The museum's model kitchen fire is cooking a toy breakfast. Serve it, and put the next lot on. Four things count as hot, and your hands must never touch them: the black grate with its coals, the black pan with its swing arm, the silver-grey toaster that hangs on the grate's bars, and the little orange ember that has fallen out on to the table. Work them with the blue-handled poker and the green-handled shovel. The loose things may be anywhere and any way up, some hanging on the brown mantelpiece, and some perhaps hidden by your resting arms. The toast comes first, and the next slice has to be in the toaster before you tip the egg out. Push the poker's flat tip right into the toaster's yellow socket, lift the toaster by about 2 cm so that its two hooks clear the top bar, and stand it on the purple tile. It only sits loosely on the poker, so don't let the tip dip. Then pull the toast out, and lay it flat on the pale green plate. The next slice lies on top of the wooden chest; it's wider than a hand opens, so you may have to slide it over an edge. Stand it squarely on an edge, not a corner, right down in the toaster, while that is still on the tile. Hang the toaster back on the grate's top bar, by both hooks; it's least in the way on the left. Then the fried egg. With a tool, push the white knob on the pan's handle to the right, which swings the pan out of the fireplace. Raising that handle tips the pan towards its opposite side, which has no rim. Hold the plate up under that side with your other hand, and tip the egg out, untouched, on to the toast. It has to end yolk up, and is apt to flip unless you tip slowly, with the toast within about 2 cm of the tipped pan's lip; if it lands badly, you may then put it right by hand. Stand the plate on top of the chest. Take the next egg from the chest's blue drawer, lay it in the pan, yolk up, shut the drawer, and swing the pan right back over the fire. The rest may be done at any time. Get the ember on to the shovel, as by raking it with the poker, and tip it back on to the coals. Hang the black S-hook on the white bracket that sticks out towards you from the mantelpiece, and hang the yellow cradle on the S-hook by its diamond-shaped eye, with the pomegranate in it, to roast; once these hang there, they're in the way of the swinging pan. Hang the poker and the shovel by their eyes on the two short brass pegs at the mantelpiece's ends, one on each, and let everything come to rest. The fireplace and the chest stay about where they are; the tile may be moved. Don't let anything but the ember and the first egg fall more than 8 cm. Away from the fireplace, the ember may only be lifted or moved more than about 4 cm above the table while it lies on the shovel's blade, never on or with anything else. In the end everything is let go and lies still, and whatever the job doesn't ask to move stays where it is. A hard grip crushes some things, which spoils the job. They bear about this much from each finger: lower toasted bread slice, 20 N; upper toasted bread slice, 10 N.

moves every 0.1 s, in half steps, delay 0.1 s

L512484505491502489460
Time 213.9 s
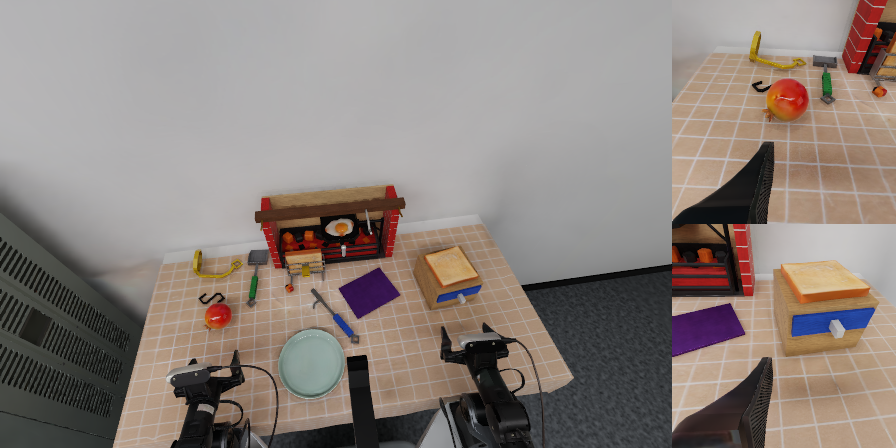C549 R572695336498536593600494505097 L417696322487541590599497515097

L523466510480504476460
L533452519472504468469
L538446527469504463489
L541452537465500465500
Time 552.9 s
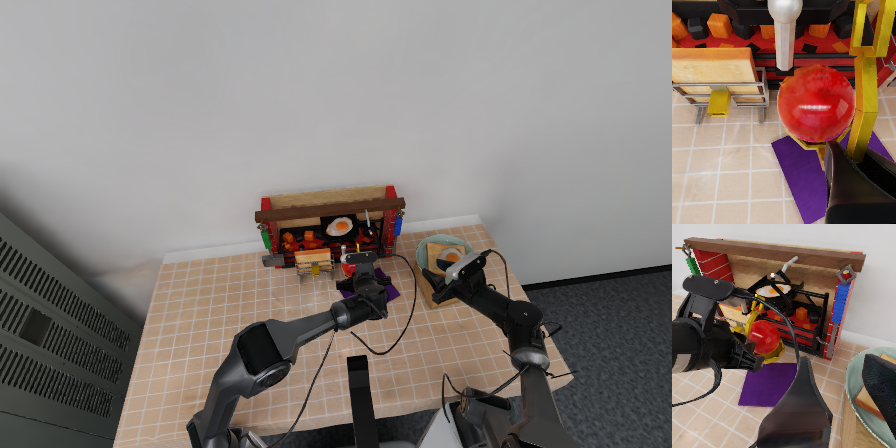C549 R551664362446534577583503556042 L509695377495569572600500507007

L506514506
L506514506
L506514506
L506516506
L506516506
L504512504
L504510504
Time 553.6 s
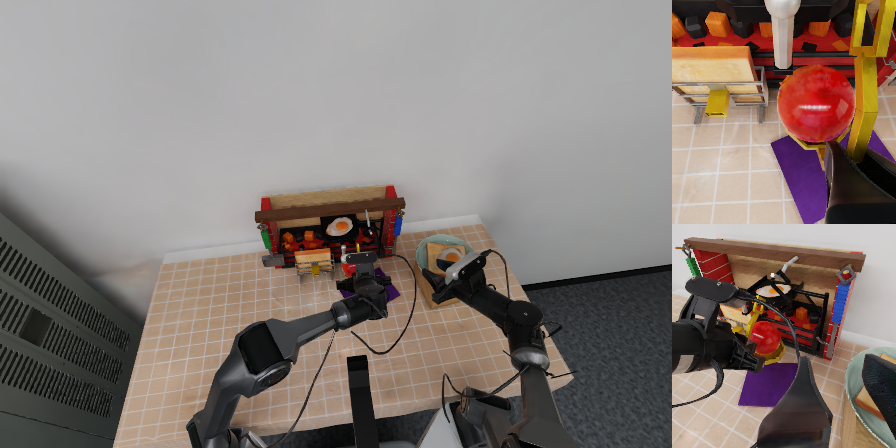C549 R551664362446534577583503556042 L509696377495569572600500507007

L504508504
L504508504
L504508504
L504508504
L504508504
L504508502
L502504500
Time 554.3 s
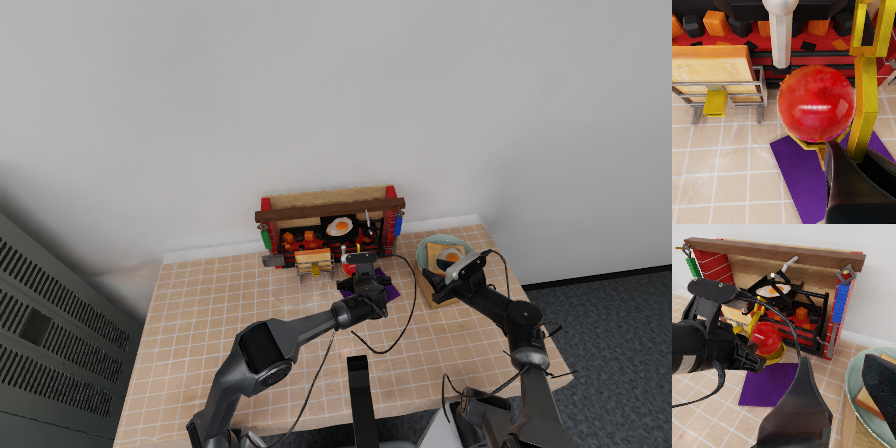C549 R551664362446534577583503556042 L510696378495569572600500507007

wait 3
L501500510
L501500516
L500498520
L501498516
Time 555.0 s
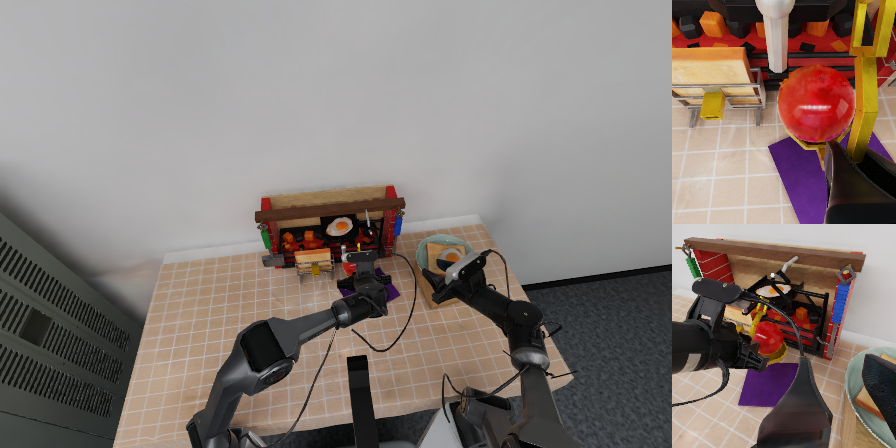C549 R551664362446534577583503556042 L510697379495569572600500506007

L501500514502500500493
L503500514
L503500516
L503498518
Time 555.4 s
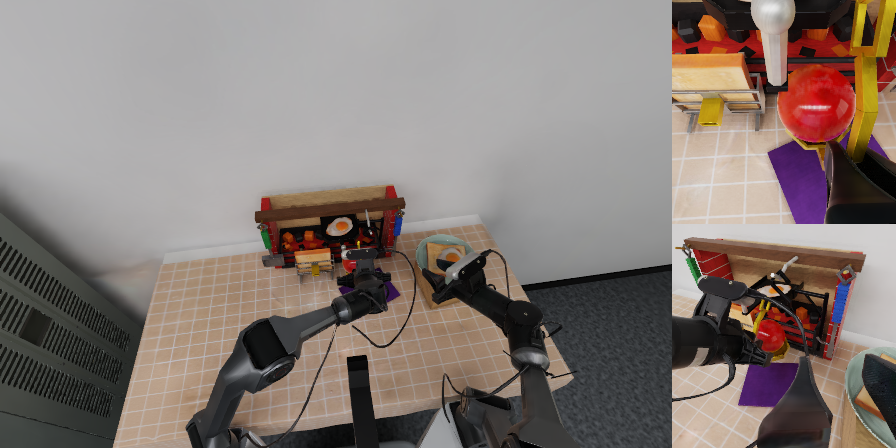C549 R551664362446534577583503556042 L510697381495569572600500507007

L501496514
L501498508
hold
hold
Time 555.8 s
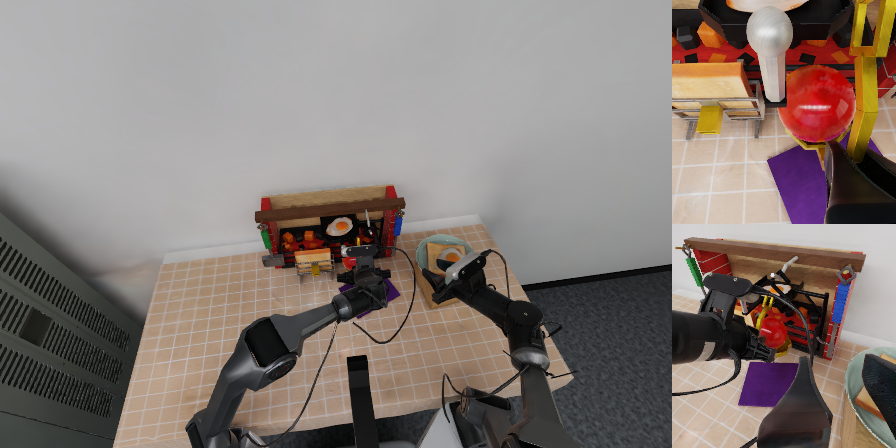C549 R551664362446534577583503556042 L510696383495569572600500507007

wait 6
L506498500
L514496501
L518494499
L518496497
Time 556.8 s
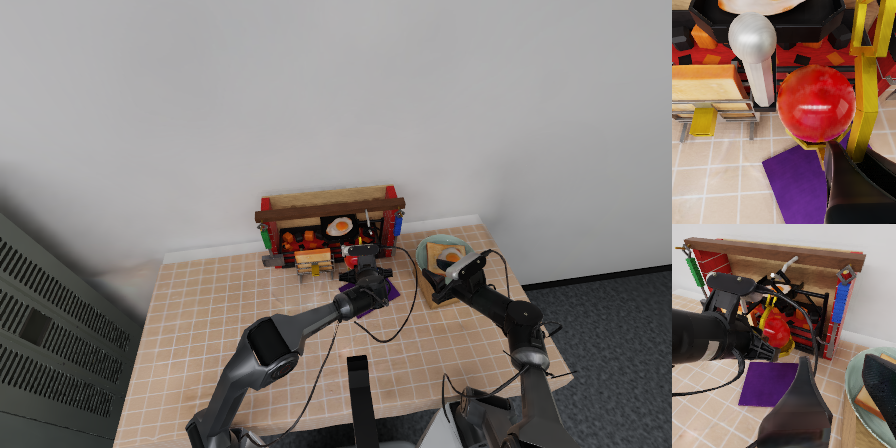C549 R551664362446534577583503556042 L512696384496569573600499506007

L516498497
L519500493
L519504493
L519506493
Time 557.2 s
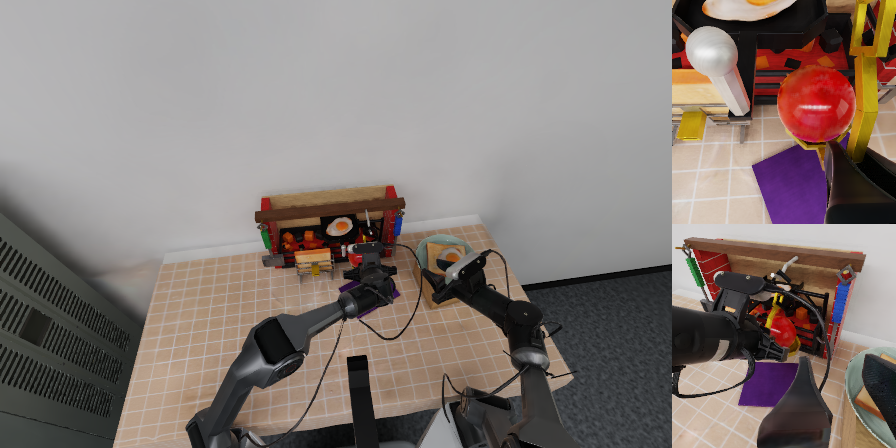C549 R551664362446534577583503556042 L515696386497569573600498506007

L513510493
L509514493
L505512492
L503514492
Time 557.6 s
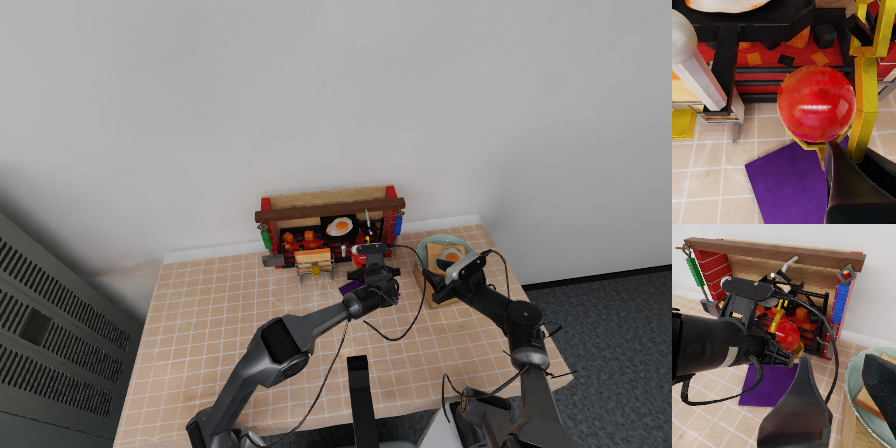C549 R551664362446534577583503556042 L517698386496569572600499506007

L502514494
L502510494
L500508494
L500504494
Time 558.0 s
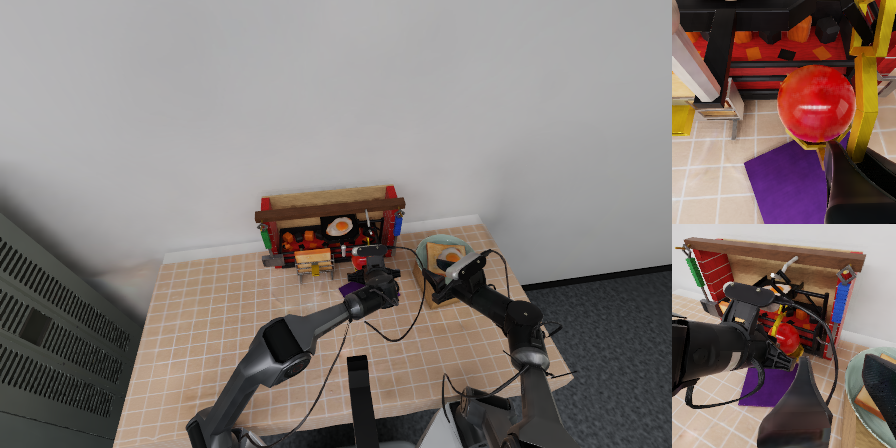C549 R551664362446534577583503556042 L517700385496569572600500506007

L500502494
L500502494
L498502496
hold
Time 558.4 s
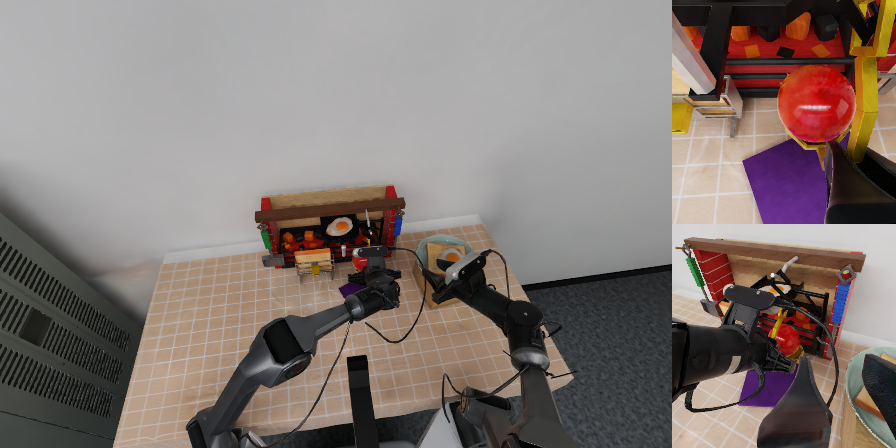C549 R551664362446534577583503556042 L518700385496569572600500506007

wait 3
L498502502
L500504502
L500508502
L500510504
L498508502
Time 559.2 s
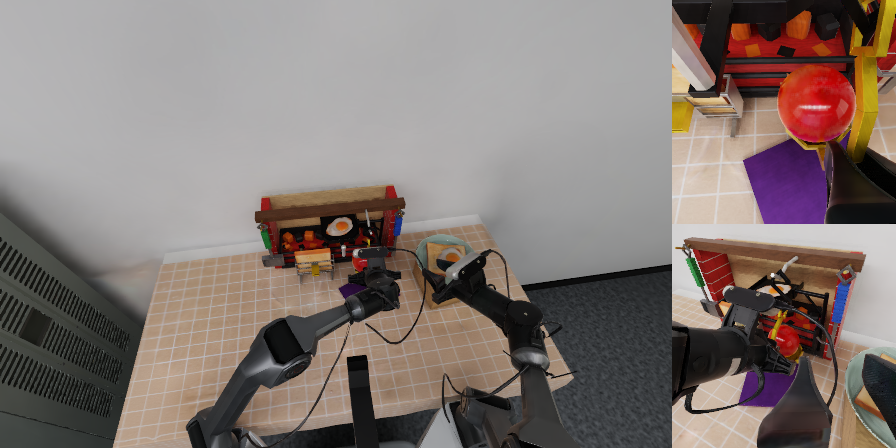C549 R551664362446534577583503556042 L517701385495569572600500506007

L500506502
L500504502
hold
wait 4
L500500502500502498527
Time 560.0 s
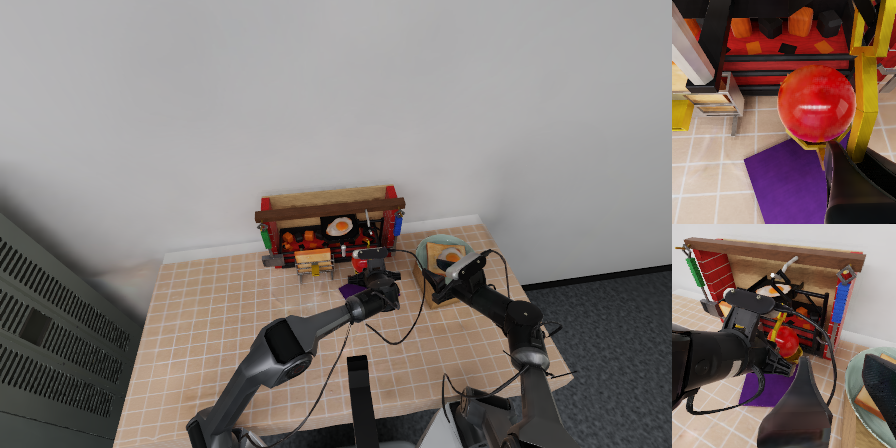C549 R551664362446534577583503556042 L517701385495569572600501507007

L500500502500502498527
L500500502500500498520
L498506498
L498508496
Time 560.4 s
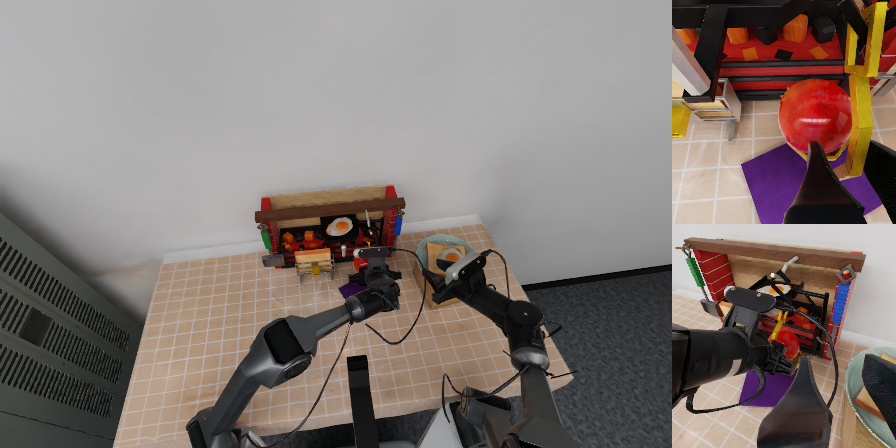C549 R551664362446534577583503556042 L518700385496568574600500505033

L496508496
L496508496
L496508496
L496508496
